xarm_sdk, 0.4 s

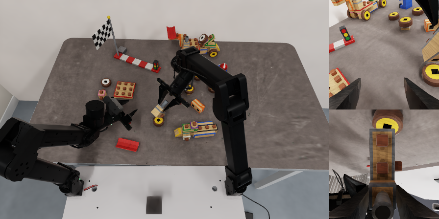R 299 -30 132, -45 57 -69, -69 -71 -14, 31. L 313 105 108, 68 -63 -38, -72 -66 -21, 51. Camera -142 -32 836, 52 -1 -86, 0 -100 1
right.set_servo_cartesian([299.5, -29.7, 132.2, -168.6, 45.4, -36.1])
right.set_gripper_position(300)
left.set_servo_cartesian([312.7, 104.8, 107.8, -150.7, -64.2, -74.6])
left.set_gripper_position(495)

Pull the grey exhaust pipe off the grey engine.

right.set_servo_cartesian([298.9, -24.9, 143.6, -158.2, 55.8, -31.3])
right.set_gripper_position(0)
left.set_servo_cartesian([283.3, 71.1, 119.9, -133.1, -69.8, -97.7])
left.set_gripper_position(497)
